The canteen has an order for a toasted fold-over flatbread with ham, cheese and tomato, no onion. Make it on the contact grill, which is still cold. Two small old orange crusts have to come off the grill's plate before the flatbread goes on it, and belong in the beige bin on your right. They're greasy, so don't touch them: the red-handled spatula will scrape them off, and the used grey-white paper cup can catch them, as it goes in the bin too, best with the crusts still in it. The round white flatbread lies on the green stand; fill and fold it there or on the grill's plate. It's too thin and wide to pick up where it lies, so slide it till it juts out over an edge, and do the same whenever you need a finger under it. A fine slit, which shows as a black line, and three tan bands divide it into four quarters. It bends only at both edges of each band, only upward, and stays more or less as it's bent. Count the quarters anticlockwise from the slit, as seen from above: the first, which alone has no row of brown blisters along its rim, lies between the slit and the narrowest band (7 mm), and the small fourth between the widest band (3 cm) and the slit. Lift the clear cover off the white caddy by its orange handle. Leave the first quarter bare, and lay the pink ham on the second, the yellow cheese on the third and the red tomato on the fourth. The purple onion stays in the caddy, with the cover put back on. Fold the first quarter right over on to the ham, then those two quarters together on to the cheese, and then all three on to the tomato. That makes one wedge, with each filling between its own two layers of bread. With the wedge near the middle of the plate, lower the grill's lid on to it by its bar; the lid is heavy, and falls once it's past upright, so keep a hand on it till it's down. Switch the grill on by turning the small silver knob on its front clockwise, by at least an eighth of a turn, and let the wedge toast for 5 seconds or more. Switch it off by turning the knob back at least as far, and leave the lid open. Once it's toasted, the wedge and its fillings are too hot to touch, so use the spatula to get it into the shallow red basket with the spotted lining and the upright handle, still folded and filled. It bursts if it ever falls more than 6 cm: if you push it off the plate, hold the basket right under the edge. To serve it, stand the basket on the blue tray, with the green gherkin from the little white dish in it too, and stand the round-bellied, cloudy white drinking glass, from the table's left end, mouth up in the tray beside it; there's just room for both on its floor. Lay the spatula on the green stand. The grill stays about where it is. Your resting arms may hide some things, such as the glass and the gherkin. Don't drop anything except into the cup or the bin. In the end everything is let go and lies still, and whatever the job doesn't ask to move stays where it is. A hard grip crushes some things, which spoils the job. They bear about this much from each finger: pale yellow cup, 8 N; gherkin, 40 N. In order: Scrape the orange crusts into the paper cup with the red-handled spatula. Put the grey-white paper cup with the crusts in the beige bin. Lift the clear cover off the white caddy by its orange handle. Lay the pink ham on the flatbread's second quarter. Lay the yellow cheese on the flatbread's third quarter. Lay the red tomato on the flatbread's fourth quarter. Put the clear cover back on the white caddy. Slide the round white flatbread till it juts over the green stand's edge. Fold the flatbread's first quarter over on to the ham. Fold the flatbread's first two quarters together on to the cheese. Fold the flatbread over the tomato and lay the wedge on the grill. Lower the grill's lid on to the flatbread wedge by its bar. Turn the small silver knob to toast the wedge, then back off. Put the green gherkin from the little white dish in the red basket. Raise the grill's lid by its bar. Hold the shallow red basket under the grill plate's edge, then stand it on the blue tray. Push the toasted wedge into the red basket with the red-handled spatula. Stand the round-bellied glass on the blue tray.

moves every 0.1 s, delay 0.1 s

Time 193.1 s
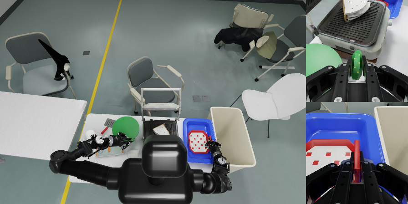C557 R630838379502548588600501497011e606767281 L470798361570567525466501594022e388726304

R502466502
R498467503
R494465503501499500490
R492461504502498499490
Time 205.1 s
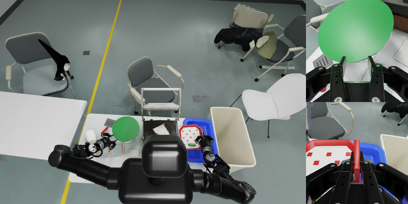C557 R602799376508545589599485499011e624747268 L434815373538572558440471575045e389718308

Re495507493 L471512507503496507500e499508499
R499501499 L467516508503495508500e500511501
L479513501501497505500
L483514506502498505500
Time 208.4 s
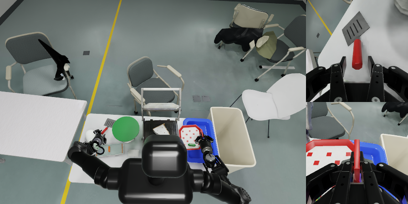C557 R602799376508546589599485499011e619754264 L403842396499569572444440557045e400742322

L503510508
L501506504
L502505504
L501505504
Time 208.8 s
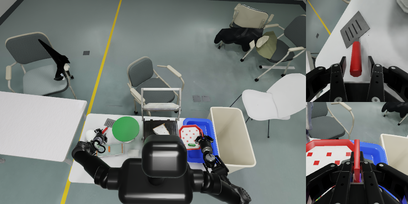C557 R602799376508546589599485499011e619754264 L403844398499570572444440557045e403746324

L501505504
L501505504
L501505504
L501504504
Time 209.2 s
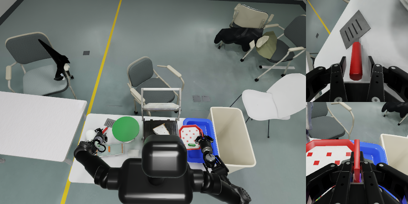C557 R602799376508546589599485499011e619754264 L404846400499569572444440557045e404748324

L501504503
L501502501500500501460
L501501500500500500460
L500500500501500500469
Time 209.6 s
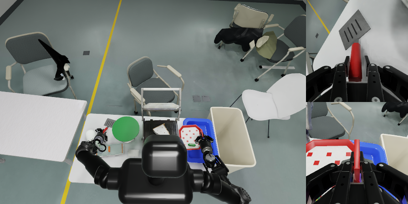C557 R602799376508546589599485499011e619754264 L404847401499570572444440557021e405749325

L500500500501500500480
L500500500500500501480
L500500501500500500480
hold
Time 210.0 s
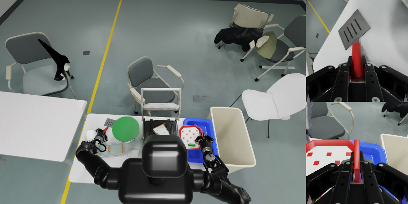C557 R602799376508546589599485499011e619754264 L404847401499569572444440557021e405749325

hold
hold
hold
L499481499
L497463497
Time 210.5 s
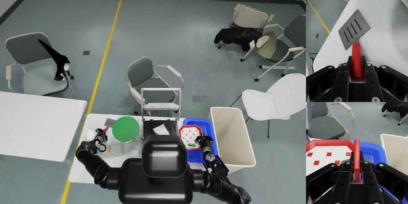C557 R602799376508546589599485499011e619754264 L405846399500571571444441558021e403745324

L492445499503502501490
L491438498505504500490
L492437495507506499490
L492438493508507499490
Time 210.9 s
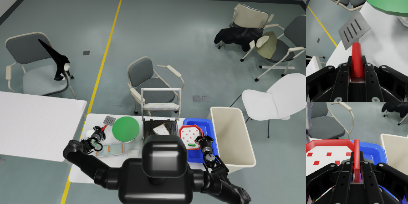C557 R602799376508546589599485499011e619754264 L404824398506567574447439559021e394729318

L499441491506509499490
L506441492505511499490
L521453500502514500490
L533464506500516502490
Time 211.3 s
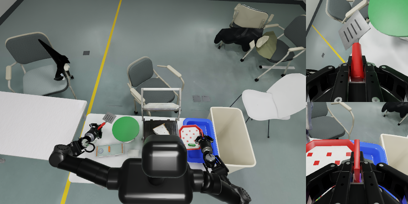C557 R602799376508546589599485499011e619754264 L409803394520563575457437565021e389717308

L539477508499515502490
L536486507499512502490
L536492506498511501490
L526494504499508500490
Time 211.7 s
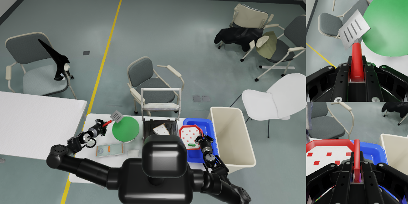C557 R602799376508546589599485499011e619754264 L424797395532566568472438574021e389714308

L526493503499508501490
L532492501498510501490
L540489502499512501490
L525493502499507501490
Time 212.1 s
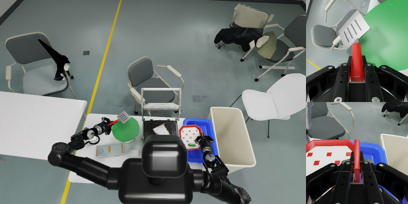C557 R602799376508546589599485499011e619754264 L435795395539569561483440578021e390713311

L525491500499508501490
L530488498498511503490e502501506
L537485499498513503490
L533487495497513505490
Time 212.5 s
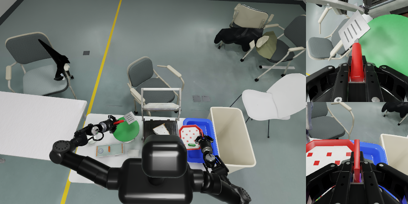C557 R602799376508546589599485499011e619754264 L446791395544572554496442581021e392713314

L533484495497515508490
L523485500500510506490
L524488502500508506490
L531491501498510508490
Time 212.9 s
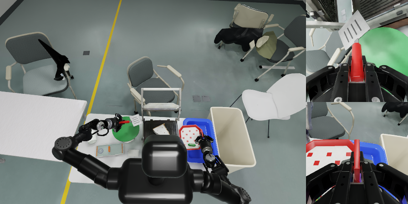C557 R602799376508546589599485499011e619754264 L455787393543579544514446583021e395711320

L534489502499510507490
L532493505499508506490
L534497506498508505490
L535498506498507504490e527488527
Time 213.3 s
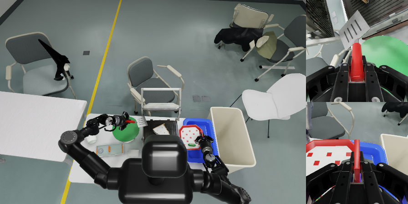C557 R602799376508546589599485499011e619754264 L469784394541584536529450582021e402709328

L522499503499504503490e520486517
L515502507502503502490
L511509508502502501490
L509513505500502501490
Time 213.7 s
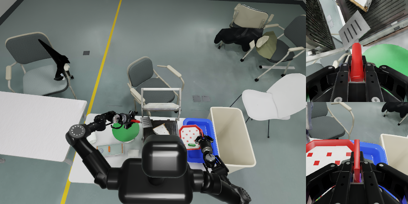C557 R602799376508546589599485499011e619754264 L476787395540585534535452581021e409707334

L506508503
L503507503e508495505
L502508504e508494505
L503504505
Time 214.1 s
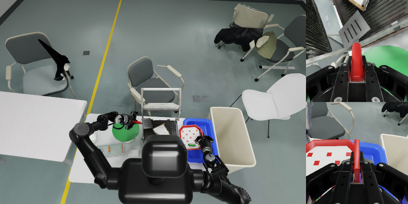C557 R602799376508546589599485499011e619754264 L477791395540586532536453581021e412707337

L503503504
L501505503
L501505503
L501505503
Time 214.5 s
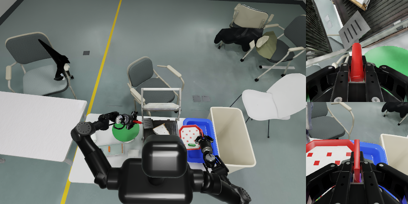C557 R602799376508546589599485499011e619754264 L478793396540586533536453581021e413707338

L501505503e506497504
L501503502e506495503
L502498503
L502497503
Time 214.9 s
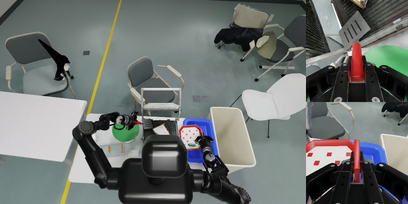C557 R602799376508546589599485499011e619754264 L478795396540586532536453581021e415707339

L501499502
L501498502
L500498502
hold
hold
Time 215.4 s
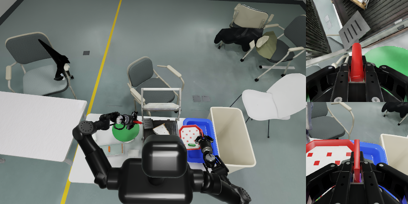C557 R602799376508546589599485499011e619754264 L478794397540585533536452580021e415707339

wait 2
L503499495499502500490
L506499490498503500490
L512500483498506500490
L517501481499508499490
L522502481499508499490
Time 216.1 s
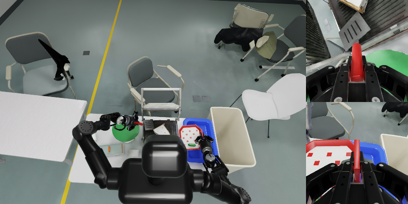C557 R602799376508546589599485499011e619754264 L482794392542586529541453578021e416706339

L525502484500508499490e510497506
L527502487500508498490e513497508
L528501489500508498490
L528502491500507498490
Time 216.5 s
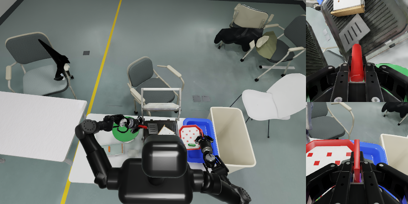C557 R602799376508546589599485499011e619754264 L491795387547585524547452574021e419706342

L528502494500507498490
L528503495500505498490
L528503495500503498490
L528503495
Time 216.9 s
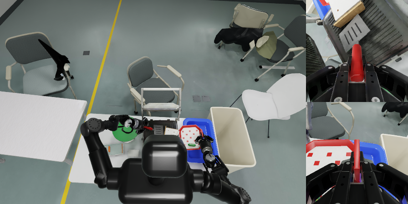C557 R602799376508546589599485499011e619754264 L502795385551583522551451571021e425707345

L528503496499501499490
L527502497
L526501498
L524498499
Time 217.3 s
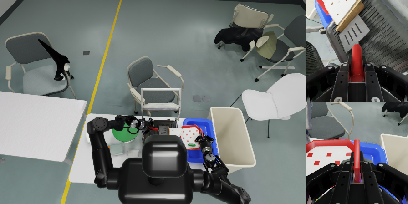C557 R602799376508546589599485499011e619754264 L512796384551583521550451571021e432709347

L522497498
L521498498
L521500498
L521502498
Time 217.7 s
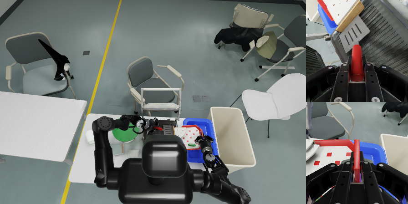C557 R602799376508546589599485499011e619754264 L521795384552583522550450571021e439710349

L520503497
L520504497
L520504497
L513503497
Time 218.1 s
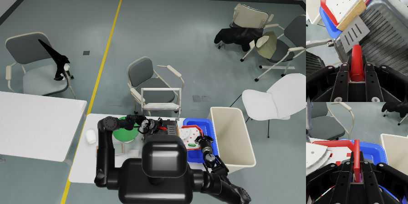C557 R602799376508546589599485499011e619754264 L528795385552583522550450571021e445712350

L512504496
L512505497
L513504497
L508503497
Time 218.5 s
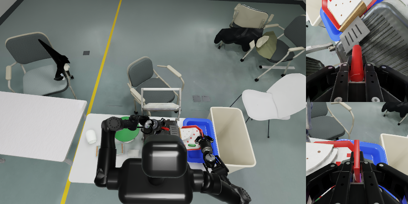C557 R602799376508546589599485499011e619754264 L533796385552583522550450570021e449713350

L506503497
L506503497
L507503497
L507502497
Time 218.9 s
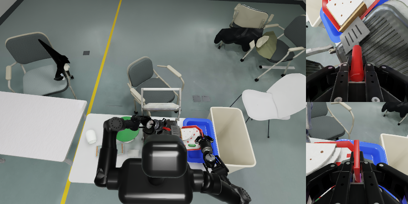C557 R602799376508546589599485499011e619754264 L535797385552583522550450570021e451714351

L507502497
L507502497
L505503497
L503502497
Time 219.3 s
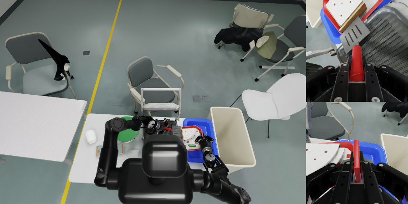C557 R602799376508546589599485499011e619754264 L537797384552583522550450570021e453715351

L501501497
L501501497
L501501497
L501501497
L500501498
hold
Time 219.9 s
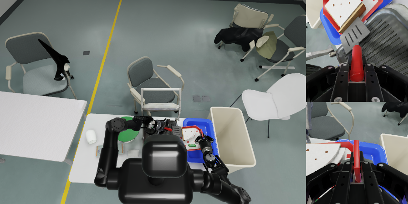C557 R602799376508546589599485499011e619754264 L538798384552583521551450571021e454715351

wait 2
L503500500
L506500500
L506500500
L506501500
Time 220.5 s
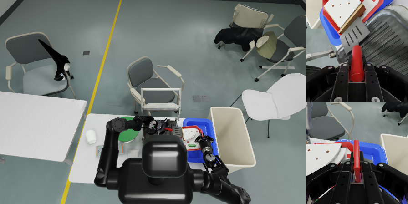C557 R602799376508546589599485499011e619754264 L539798384552583521551451571021e455715350

L506501500
L506500500
L504500500
L502500501
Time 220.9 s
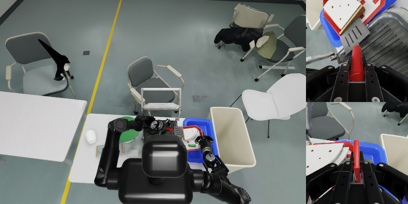C557 R602799376508546589599485499011e619754264 L541798383552583521551451571021e456716350

hold
hold
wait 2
R509502501 L488491500
R518504501 L476483500
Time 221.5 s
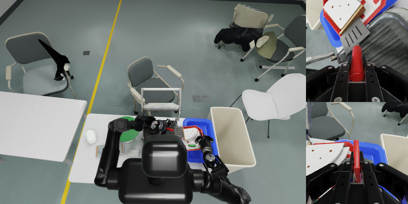C557 R603800376507546589599486500011e619753264 L540797383552583520551451571021e454715350

R521504501500500500490 L475482503
R519508504500501502490 L472488503501496499490
R520511508501502503490 L467492500501493498490
R520512511501502504490 L462493502502492498490
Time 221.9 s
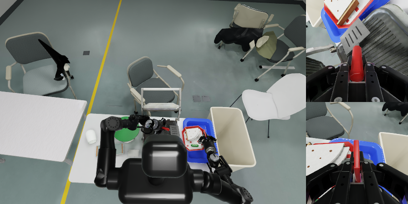C557 R611803377506546589599489499011e620752264 L529792383552582523547450573021e445710350

R512506508501502503490 L476495503501495499490
R512506508501502503490 L476498502501494498490
R515510511502502504490 L469500499502492497490
R520512512502502504490 L460503499501490498490
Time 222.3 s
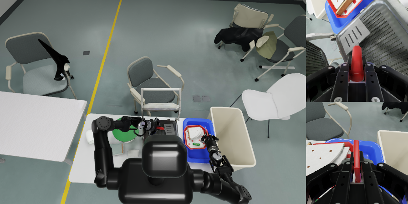C557 R617807381506545589600494496011e619754267 L518791383552580529539448576021e434709348

R512507508501501503490 L475501501501493499490
R512508508501502503490 L476501501501493498490
R515511511501502505490 L469501498502491497490
R518513512501502505490 L460503498501489498490
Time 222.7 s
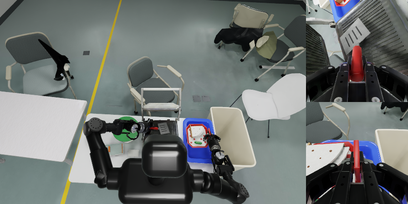C557 R622812384505544590600500494011e618756271 L506792382551579536529446579021e424709344

R511507509501501503490 L475501500501494498490
R509511508501502502490 L475501500501494498490
R511517509501502503490 L469501498501491498490
R513522510501502504490 L461503498501489498490
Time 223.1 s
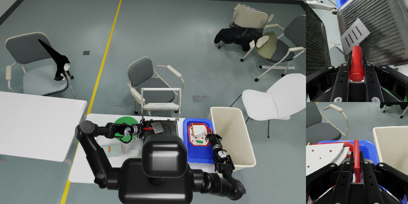C557 R627817387505543590600504492011e616759276 L494793382549577541519445581021e414710339

R508512508501501503490 L476501500501493498490
R503516506 L475501499501494498490
R501525506 L469500498502492498490
R501532505 L461502498501489498490
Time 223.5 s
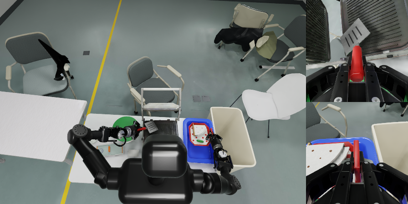C557 R630826390505542590599506492011e613762283 L483794381546575547509443582021e406710333

R500518504 L476501500501493498490
R499511503 L476501499501494498490
R500510503 L469501498502492498490
R499512502 L461502498502489498490
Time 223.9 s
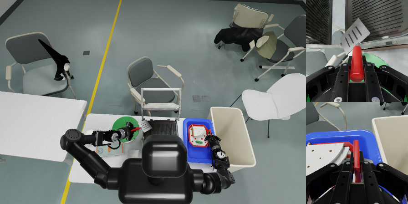C557 R630833390505542590599507492011e608764290 L471794381543573553498442582021e399710326

R499506502 L476500498501493498490
R499506501 L476502499501494498490
R500508501 L470503499502493498490
R500511501 L460506499501490499490
